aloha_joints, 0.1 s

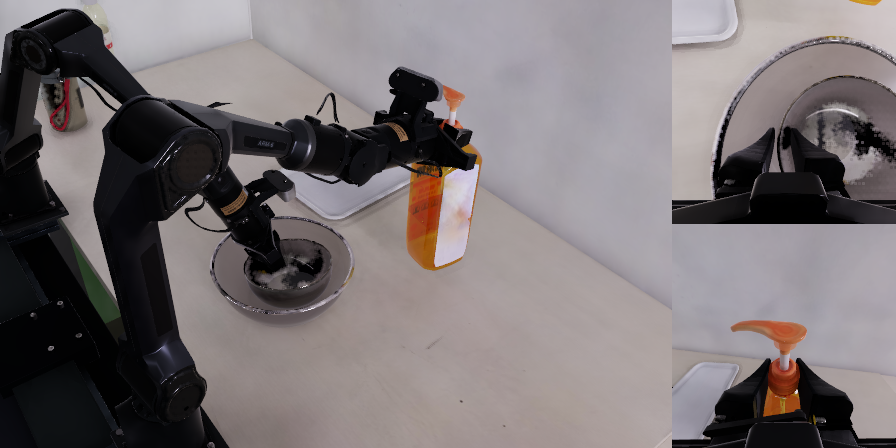R joints 16 94 -58 -1 -17 2, 497 -233 265, 96 12 -25, 12 -99 0, 34. L joints -59 121 -79 26 36 -73, 271 -89 42, 38 -17 -91, -14 -98 13, 24. Camera -127 -798 763, 46 62 -63, 81 -59 1
[-1.023, 2.112, -1.385, 0.449, 0.627, -1.279, 0.23, 0.275, 1.637, -1.021, -0.018, -0.297, 0.031, 0.34]

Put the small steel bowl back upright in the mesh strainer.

[-1.027, 2.091, -1.400, 0.440, 0.633, -1.275, 0.23, 0.275, 1.637, -1.021, -0.018, -0.297, 0.031, 0.00]
